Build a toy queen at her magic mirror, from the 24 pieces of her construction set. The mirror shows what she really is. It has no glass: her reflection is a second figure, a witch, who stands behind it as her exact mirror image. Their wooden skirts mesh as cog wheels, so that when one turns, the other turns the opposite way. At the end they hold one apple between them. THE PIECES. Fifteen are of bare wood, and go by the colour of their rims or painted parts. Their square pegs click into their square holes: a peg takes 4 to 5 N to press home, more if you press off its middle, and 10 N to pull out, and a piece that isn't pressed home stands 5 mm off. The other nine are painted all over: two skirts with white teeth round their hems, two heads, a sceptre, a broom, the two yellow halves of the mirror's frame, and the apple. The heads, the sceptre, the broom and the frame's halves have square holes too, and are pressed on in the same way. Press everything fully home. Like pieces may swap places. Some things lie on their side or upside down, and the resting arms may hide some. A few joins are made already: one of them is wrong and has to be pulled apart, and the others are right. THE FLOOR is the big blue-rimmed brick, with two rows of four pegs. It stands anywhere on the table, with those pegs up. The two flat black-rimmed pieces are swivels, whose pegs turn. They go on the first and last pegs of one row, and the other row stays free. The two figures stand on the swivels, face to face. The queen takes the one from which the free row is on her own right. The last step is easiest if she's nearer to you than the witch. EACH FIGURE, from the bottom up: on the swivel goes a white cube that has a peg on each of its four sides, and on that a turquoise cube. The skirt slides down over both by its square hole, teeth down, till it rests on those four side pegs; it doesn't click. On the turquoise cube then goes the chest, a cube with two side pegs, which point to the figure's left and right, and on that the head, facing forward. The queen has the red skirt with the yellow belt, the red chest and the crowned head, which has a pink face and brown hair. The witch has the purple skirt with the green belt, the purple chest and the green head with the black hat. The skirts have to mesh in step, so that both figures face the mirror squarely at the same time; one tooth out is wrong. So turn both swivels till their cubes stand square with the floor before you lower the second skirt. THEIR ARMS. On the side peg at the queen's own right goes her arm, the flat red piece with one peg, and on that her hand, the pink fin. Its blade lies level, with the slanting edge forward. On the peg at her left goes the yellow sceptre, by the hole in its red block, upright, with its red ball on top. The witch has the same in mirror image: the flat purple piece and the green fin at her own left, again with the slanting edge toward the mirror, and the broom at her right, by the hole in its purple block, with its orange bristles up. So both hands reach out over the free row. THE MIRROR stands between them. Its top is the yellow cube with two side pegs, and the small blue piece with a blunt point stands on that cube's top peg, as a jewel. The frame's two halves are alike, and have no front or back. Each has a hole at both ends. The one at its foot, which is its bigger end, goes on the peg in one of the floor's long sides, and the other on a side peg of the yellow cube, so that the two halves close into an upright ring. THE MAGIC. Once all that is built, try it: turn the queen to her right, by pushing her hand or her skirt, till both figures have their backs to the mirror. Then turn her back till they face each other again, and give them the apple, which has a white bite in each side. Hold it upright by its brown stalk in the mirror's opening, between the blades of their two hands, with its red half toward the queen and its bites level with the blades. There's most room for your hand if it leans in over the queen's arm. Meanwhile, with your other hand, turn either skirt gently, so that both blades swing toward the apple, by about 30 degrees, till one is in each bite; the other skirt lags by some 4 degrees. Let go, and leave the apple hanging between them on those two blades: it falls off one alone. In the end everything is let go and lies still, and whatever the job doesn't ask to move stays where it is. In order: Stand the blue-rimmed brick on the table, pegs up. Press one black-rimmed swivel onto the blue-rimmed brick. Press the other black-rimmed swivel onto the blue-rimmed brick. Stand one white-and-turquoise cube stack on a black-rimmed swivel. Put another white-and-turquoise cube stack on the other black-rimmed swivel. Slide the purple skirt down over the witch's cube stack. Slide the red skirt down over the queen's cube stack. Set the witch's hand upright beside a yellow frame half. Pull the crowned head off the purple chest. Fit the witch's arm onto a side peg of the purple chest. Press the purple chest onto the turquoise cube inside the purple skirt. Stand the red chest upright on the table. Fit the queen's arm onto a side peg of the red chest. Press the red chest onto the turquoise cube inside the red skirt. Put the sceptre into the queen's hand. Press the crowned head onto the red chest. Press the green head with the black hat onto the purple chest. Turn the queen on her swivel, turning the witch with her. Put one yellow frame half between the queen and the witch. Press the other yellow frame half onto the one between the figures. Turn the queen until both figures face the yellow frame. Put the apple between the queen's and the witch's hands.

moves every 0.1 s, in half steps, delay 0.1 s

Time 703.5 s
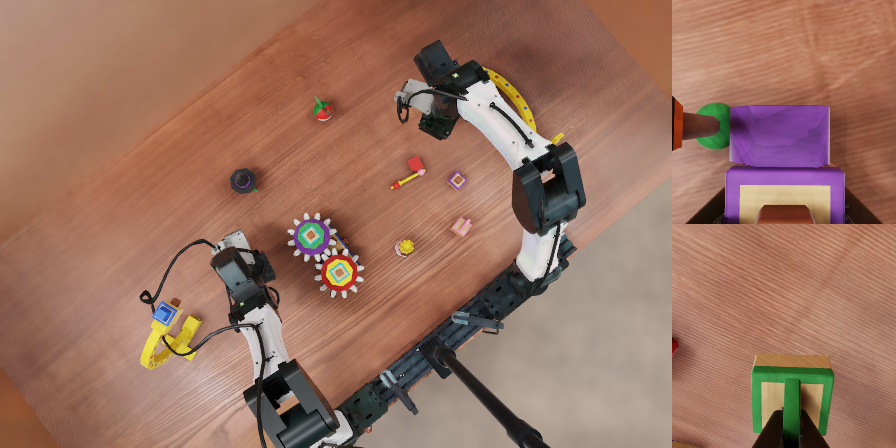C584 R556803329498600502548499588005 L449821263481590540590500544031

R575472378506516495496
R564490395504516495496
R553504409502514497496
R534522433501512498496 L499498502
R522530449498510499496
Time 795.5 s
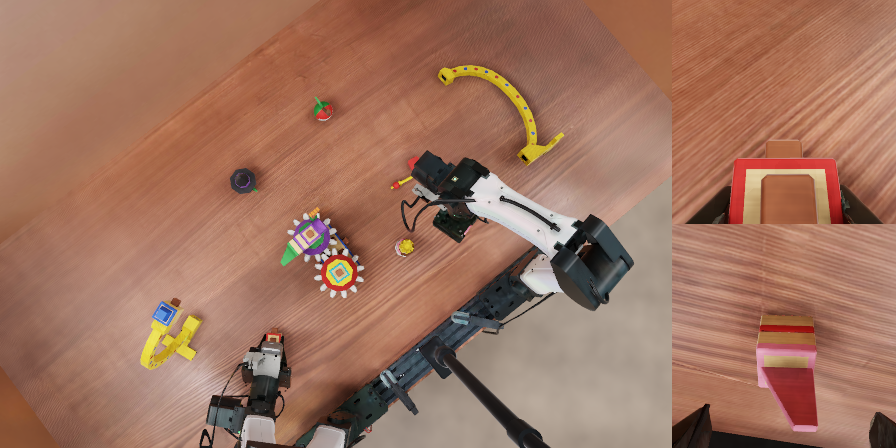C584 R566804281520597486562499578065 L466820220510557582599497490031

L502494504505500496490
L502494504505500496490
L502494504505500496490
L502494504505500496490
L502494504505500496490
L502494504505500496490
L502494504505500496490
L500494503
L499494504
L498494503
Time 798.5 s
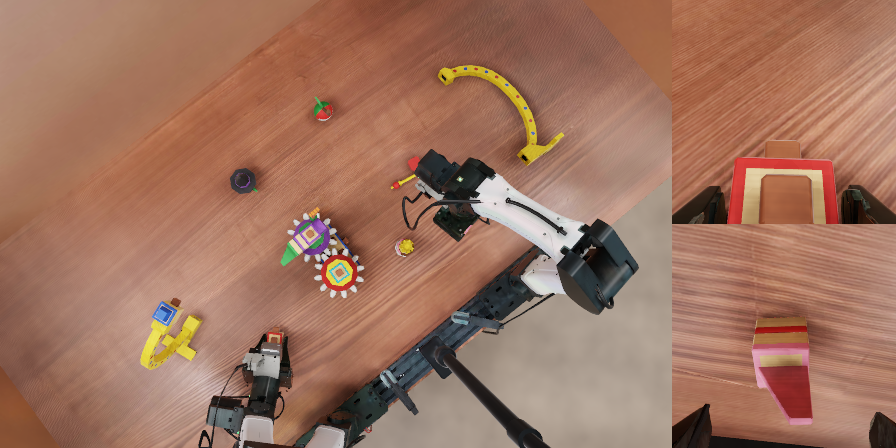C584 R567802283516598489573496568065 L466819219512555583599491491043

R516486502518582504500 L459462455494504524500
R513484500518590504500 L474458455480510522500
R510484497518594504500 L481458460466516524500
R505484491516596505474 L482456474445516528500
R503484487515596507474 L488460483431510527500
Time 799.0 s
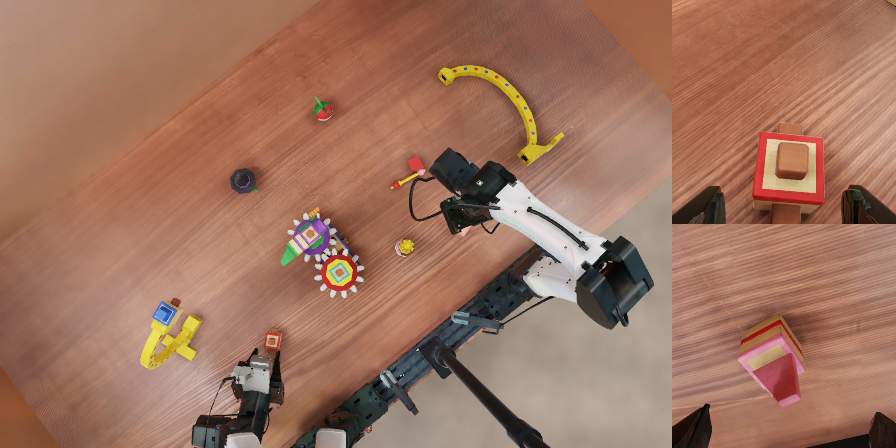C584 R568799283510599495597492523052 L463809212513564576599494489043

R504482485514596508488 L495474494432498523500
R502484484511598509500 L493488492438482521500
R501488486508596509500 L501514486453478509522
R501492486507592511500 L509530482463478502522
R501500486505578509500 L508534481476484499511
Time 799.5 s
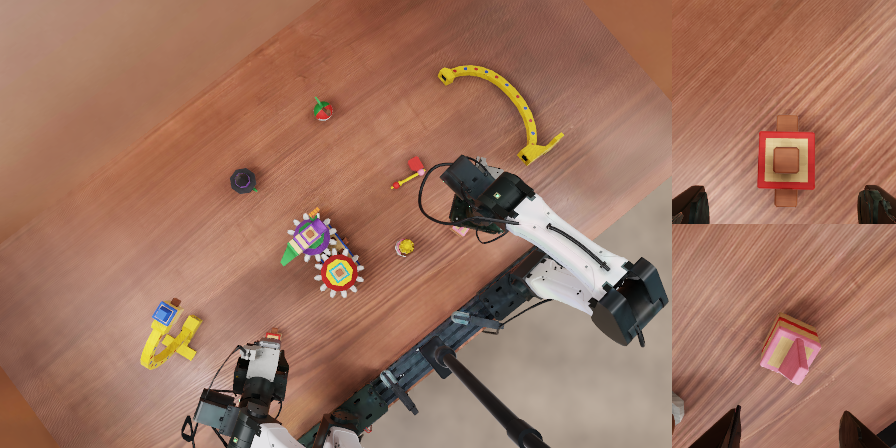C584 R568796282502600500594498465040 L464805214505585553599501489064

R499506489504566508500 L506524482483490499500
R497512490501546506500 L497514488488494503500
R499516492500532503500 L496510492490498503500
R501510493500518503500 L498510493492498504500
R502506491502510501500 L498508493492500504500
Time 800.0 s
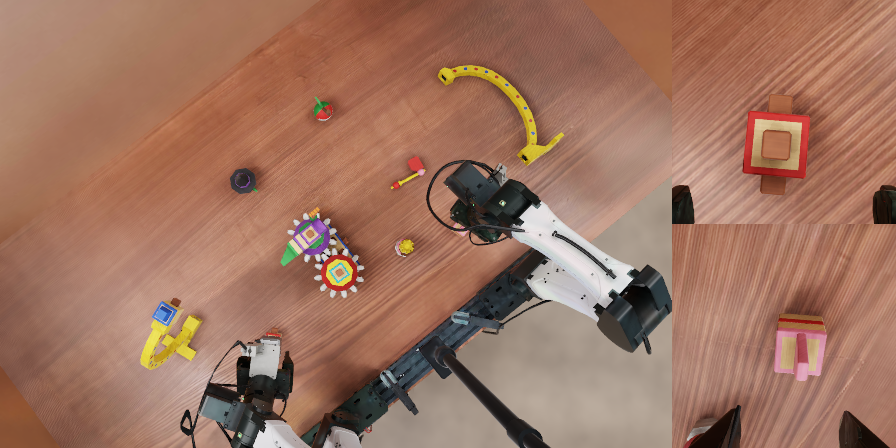C584 R567798281499600501579502439040 L465807212505587549600498494065

R501504493500504500500 L498508493492500504500
R502506494498502499500 L498508493494500505500
R502506494 L498508493494500505500
R502506494 L498508493494500505500
R502506494 L499508492492500504500
R501506496 L501508493492502504500
R501504496 L501508493494502505500
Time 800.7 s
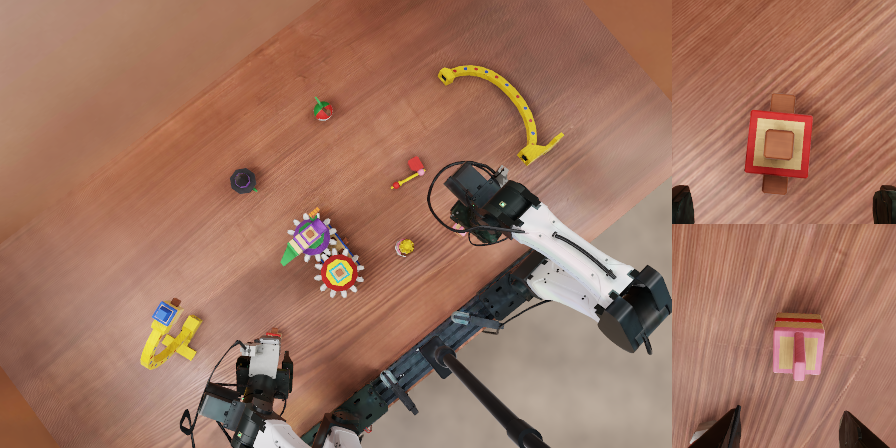C584 R567798281499600501578502438040 L465807212505588548600498494065

R501504496 L498508493495502504500
R501504496 L499506492495500504500
R501504496 L499506494495500504500
R501504496 L499506494495502504500
R501504496 L499506494495502504500
R502502497 L498506493494502505500
L498506493495500504500
L498506493495500504500
L498506493495500504500
L499506494495502504500
L499506494495502504500
L499506494495500504500
L499506494495500504500
L499506494495500504500
L499506494495502504500
L499506494495502504500
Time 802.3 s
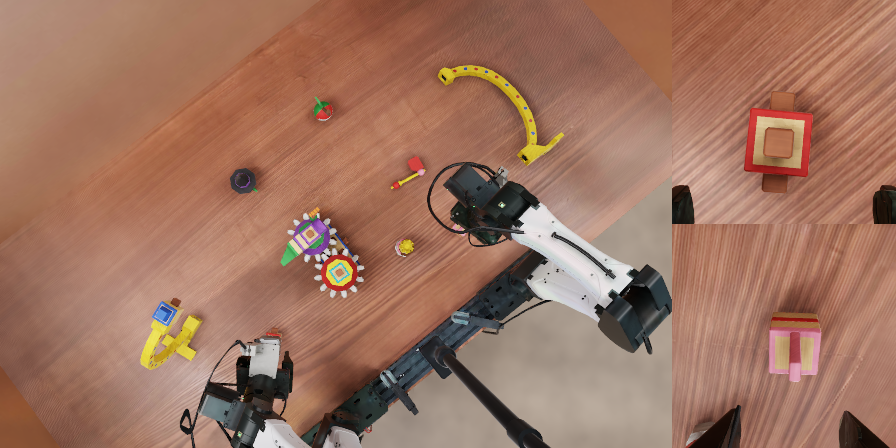C584 R568799280499600501578501438040 L465807212505588547600498494065

L501504496
L501504496
L501504496
L501504496
R498518499 L501520506497506500500
R498534499500500497500 L500536513497512500500
R498552499 L505556519496514499500
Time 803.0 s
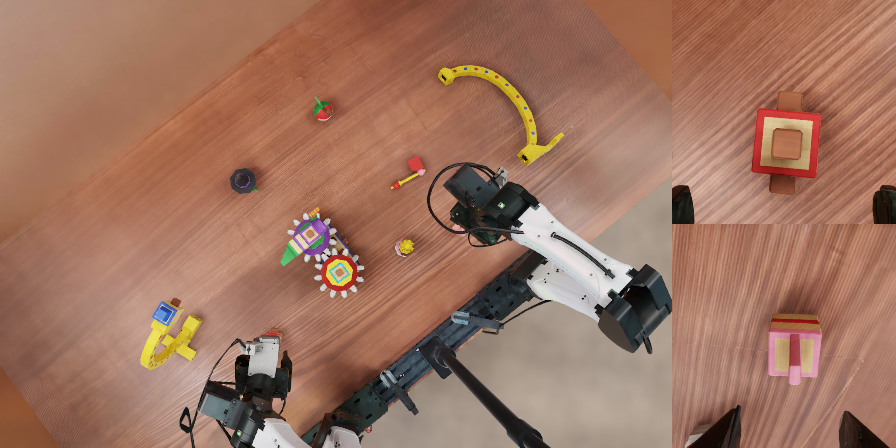C584 R567801280499600501578501438040 L464809213504588547600500492065

R501564498 L511564521494514498500
R504558498 L515558519494510498500
R506550499 L515548514494504498500
R502528501 L512530504
R502512501 L508518499
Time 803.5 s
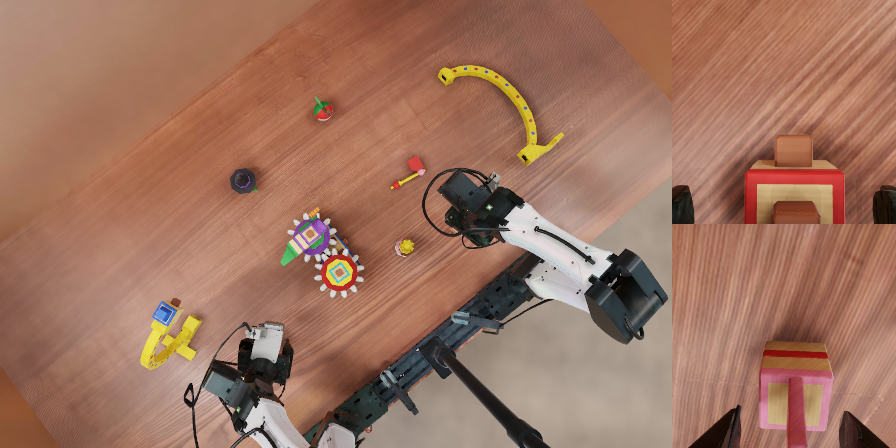C584 R567812280500600500578500438040 L465819218507588546599500485065

R500502503 L504508495
R499502504 L500504497497498500500
R499502504 L500504497
R499502504 L501504496
R499502504 L501504496
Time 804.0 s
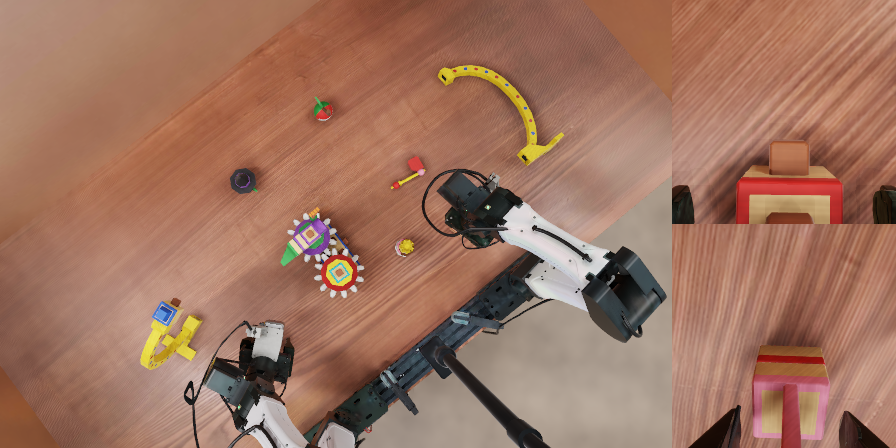C584 R568812279500600500578500438040 L465820219507588546599499486065

R499502504 L501504496
L501504496
L501504496
L501504496
L501502498
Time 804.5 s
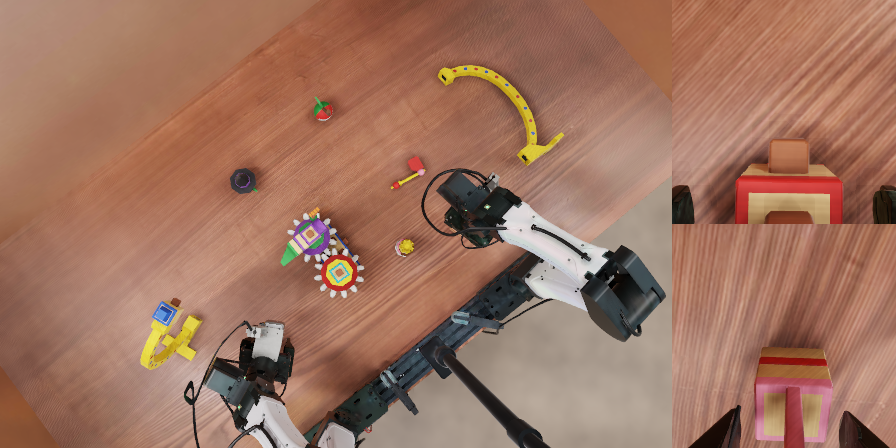C584 R567813280500600500578500438040 L465820218507589545599499486065

hold
hold
R499498502502500501460 L500500500500502500460
R500498500502500501460 L500500500500502500460
R500498500500500500486 L500500500502502501460
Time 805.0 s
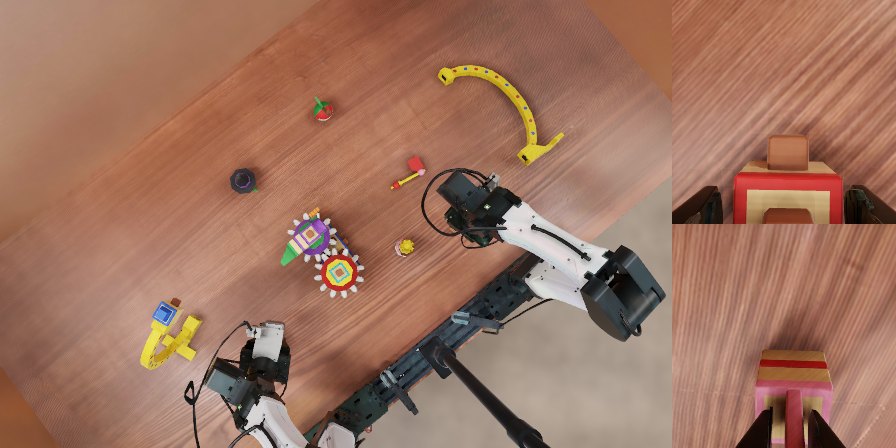C584 R568813280501600501578500438005 L465820218507589545599499487031

L500500500502502501470
L500500500500502500470
L500500500500502500470
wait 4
R489474511506498505496 L485474509502500507490
R476450522510498510496 L469448517506500512490
R471434518511488511496 L477430520506492505490
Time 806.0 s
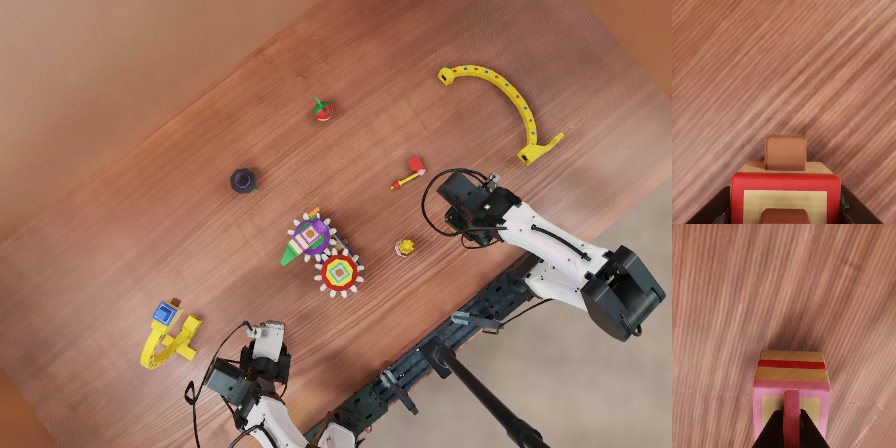C584 R568811280501600500578499438005 L466819217508589544599498487031

R467428513513478513496 L484420523508484499490
R471434495511458509496 L510424523503470480490
R468438485509442507496 L530428523500456464490
R460442479512424507496 L539430528497444452490
R456444476514414508496 L545430530495434445490
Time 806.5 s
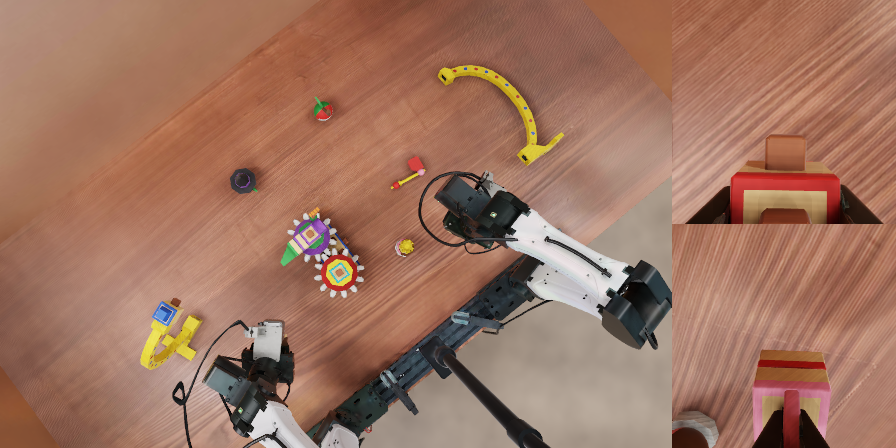C584 R563800277497600504591504460005 L471808219515590542598482503031

R455446473514408508496 L550432534491428440490
R457446474514406508496 L553430533486424436490
R458446472515404509496 L555430533481424437490
R456444471515404509496 L555430533477422439490
R458444470517402508496 L555430533473422441490
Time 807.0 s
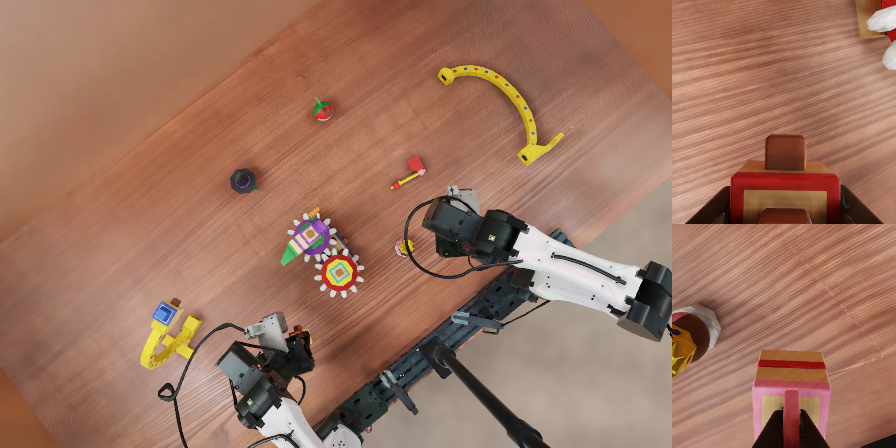C584 R557793269491599506598508519005 L485798222533587537575452546031

R456446471515402507496 L557430531468422440490
R458450470516402505496 L558434530461422442490
R458454470516402502496 L559436528456424443490
R459454468516402502496 L559438528449424445490
R459452468516404505496 L559440528446424445490
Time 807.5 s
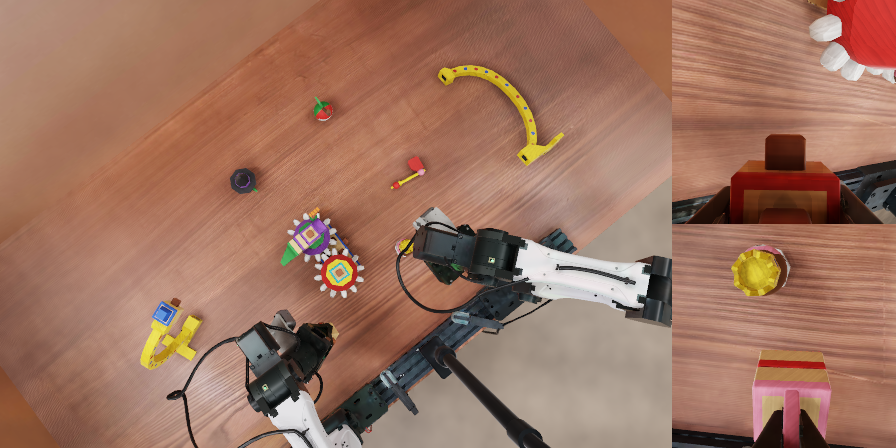C584 R550785261486599507569505573005 L498788225548583529530453583031

R457450467518402506496 L562442528442424450490
R457448467518402506496 L563440526438424452490
R459450468518402506496 L556448523442430460490
R459448468518402506496 L550458521446436465490
R459448465519402508496 L539484508452450473490
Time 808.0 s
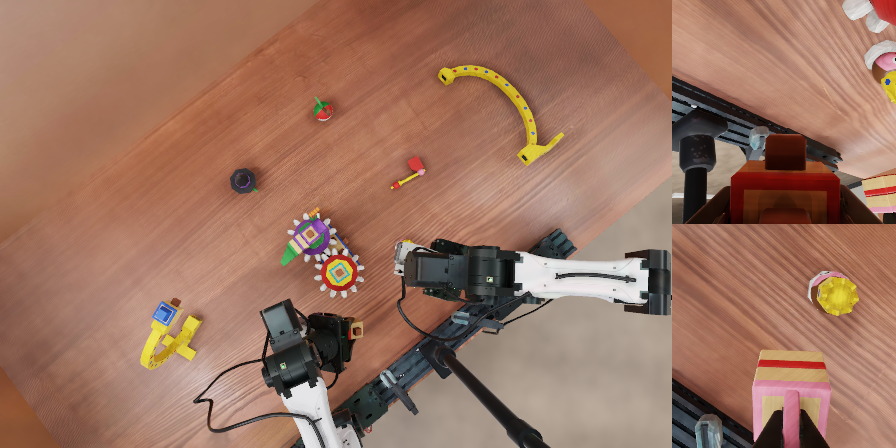C584 R544778255480598506515497599005 L511780228559578520485486598031

R457448464519402508496 L532506497457460477490
R460450464521402509496 L521514496471474485490
R460450464521400509496 L514516495483484489490
R461448462522400507496 L508510499491490493490
R461448462524400508496 L507504501495494494490
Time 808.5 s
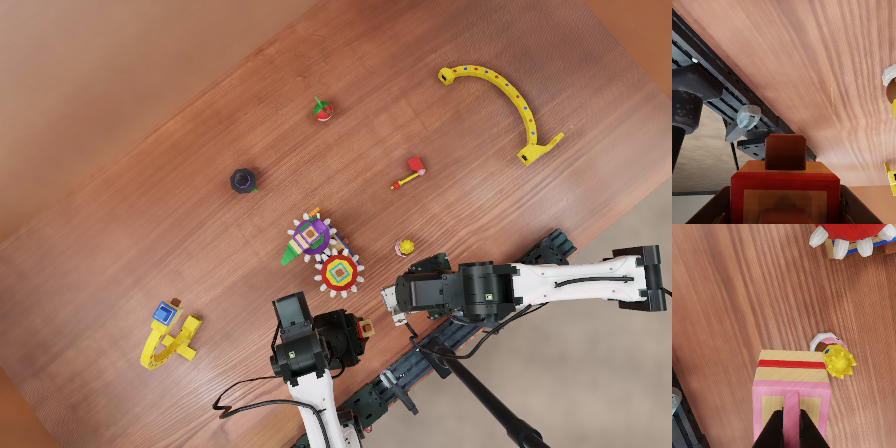C584 R537770248474597503456486589005 L514782227562577516470504595031

R459448461523400510496 L506498502498496496490
R461450462523400510496 L506494502
R461450462524400511496 L506494502
R462450461524400511496 L505494504
R464450459524400511496 L505494504
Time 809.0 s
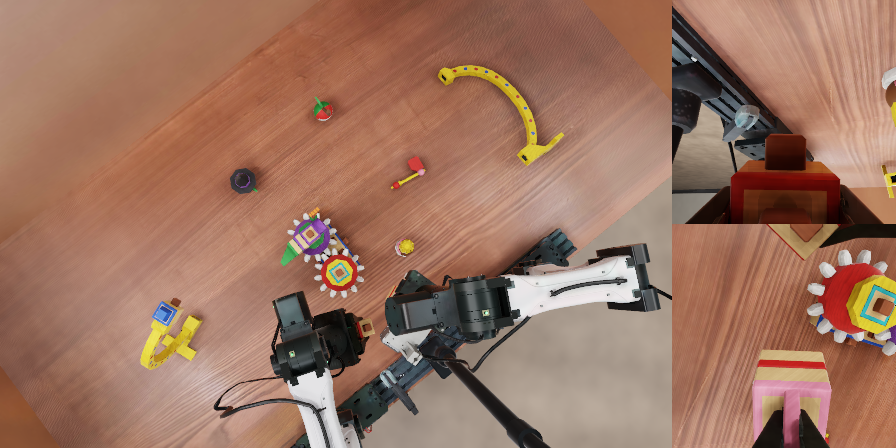C584 R529762241468595499415472545005 L514782227562577516469505595031

R462450458523402513496 L505494504
R465464457521408512496 L505494504
R468476460520416510496 L505494504
R480508464513432503496 L505494504
R490532467505446496496 L503496502
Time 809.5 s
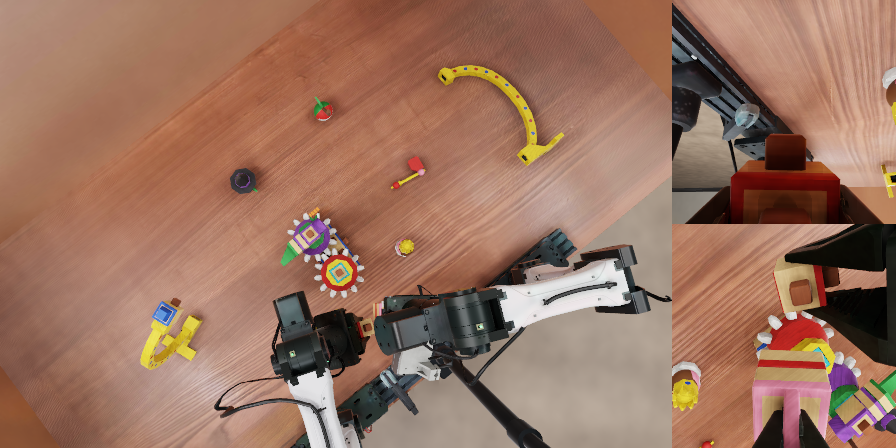C584 R522757236466594496406466493005 L514782227563576516469506595031

R494536472501462496496 L500496503
R503540477499474492496 L500496503
R500526480496482495496 L500496503
R502516484495488496496 L500496503
R499506484494490498496 L500496503
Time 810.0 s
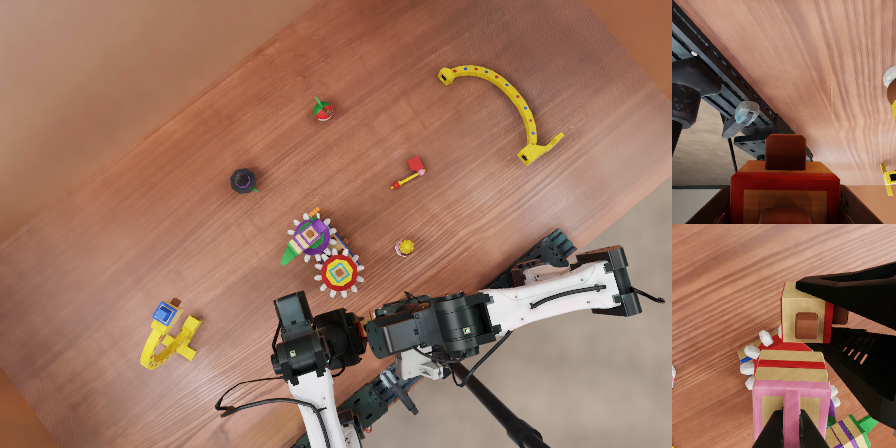C584 R521762234468594494408467479005 L514782227563576516468506595031

R498502486493492499496 L500496503
R498500486493494499496 L500496503
R498502486494494498496 L499496502
R500502487494494498496 L499498502
R500500487494494498496 L498498503
R500500487494494501496 L498498503
R499500489494494501496
R500500487494494498496
R500500487494494498496
R500500487494494498496
R500500487496494499496
R500500487496494499496
R499500489496494499496
R499500489496496499496
R499500489496496499496
R499500489496496499496
R500500490496494499496
R499500492496496499496
R499500492496496499496
R499500492496496499496
R499500492496496499496
R499500492496496499496
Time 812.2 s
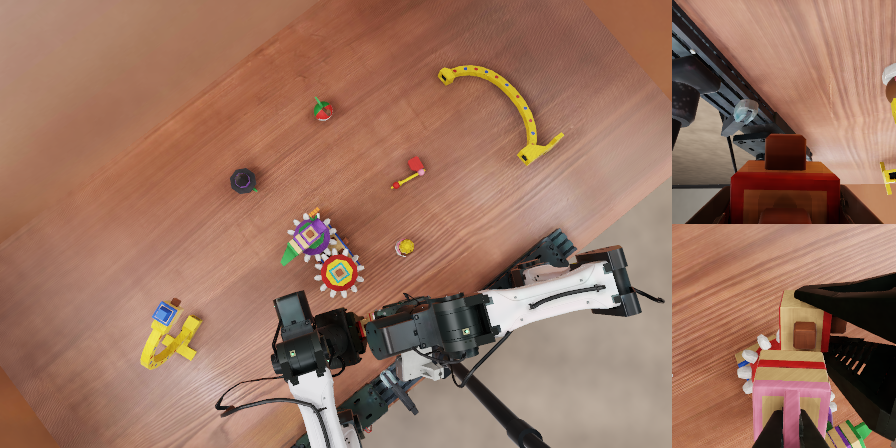C584 R521762233468594493408467478005 L515782228563576516468506595031

R499500492496496499496
R499500492496496499496
R499500492496496499496
R499500494
hold
hold
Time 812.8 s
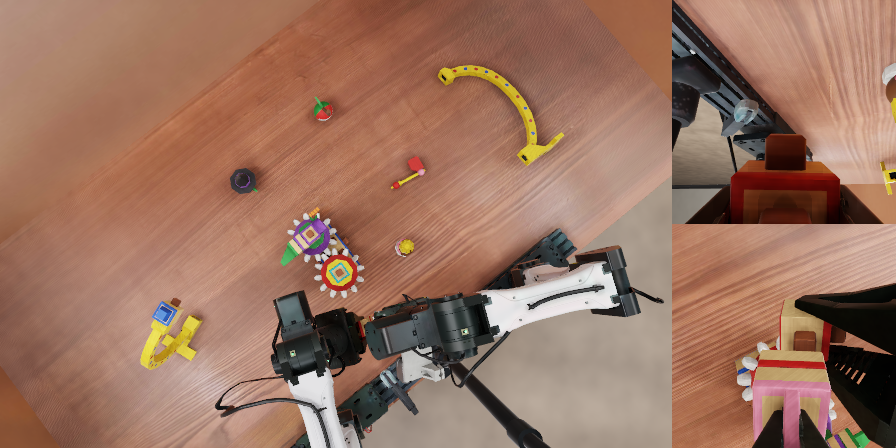C584 R521762232469595491408467477005 L515782228563576516468506595031

hold
hold
R492496497498498503496
R491492493495498506496
R487492490494496505496
R492492491494496505496
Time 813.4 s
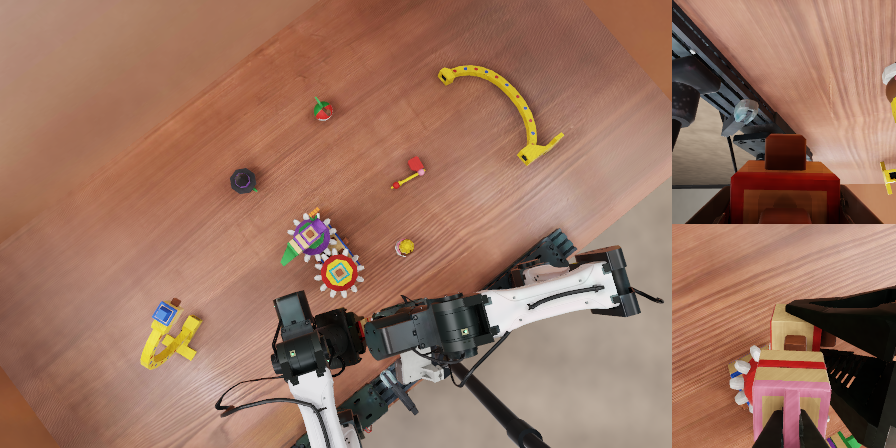C584 R520762231467594488409465477005 L515782228563576516468506595031

R494496495
R494498498497498500496
R497504500
R497508500501500496496
R496510502
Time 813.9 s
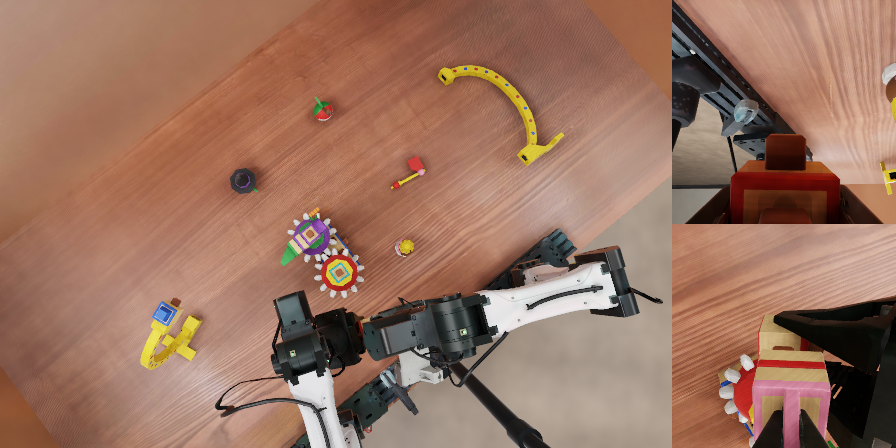C584 R519762230467593486410464475005 L515782228563576516468506595031

R496510502501502496496
R496510502
R496512502501502496496
R496516502502502494496
R493518502503502492496
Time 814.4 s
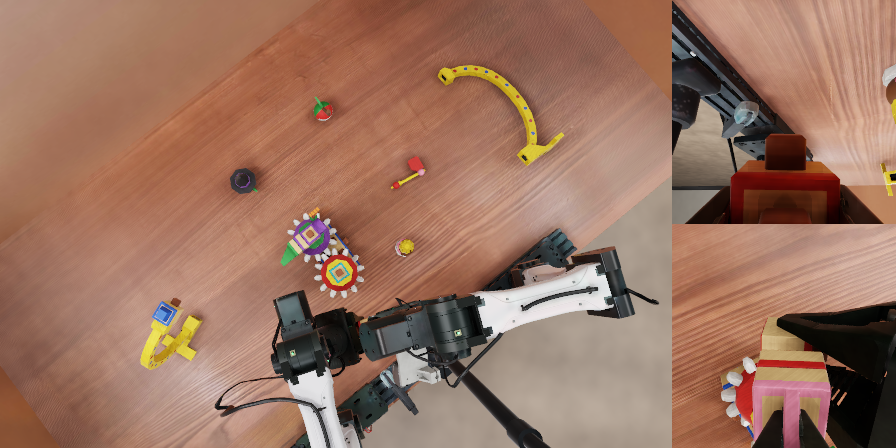C584 R519764229469594486409466475005 L514782228562577516469506595031

R500500500500500500496 L504496501
R500500500500500500496 L506494502
L506494502
L504494501
R504486508501500508496 L504494501
R509474517503500512496 L503494502
R511474521503500515496 L503494502
